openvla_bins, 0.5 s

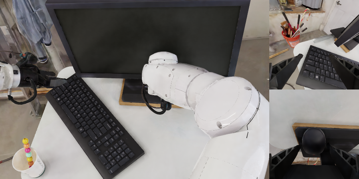R 113 -5 1012, 16 13 98, -99 -1 16, 76. L -272 -37 1066, 68 1 74, 70 29 -65, 83. Camera 869, -15 -59 -80

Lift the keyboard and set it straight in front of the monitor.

128 128 128 128 128 128 232 133 122 141 125 127 126 254
